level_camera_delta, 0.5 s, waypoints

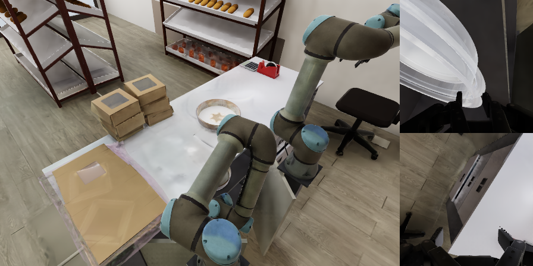R 829 586 1197, -18 95 26, -94 -24 23, 88. L -117 1201 562, -83 54 -14, 36 33 -87, 36. Camera 1275, 0 68 73, 100 0 0

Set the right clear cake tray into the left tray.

R500500500500500500501 L510456501500501500517
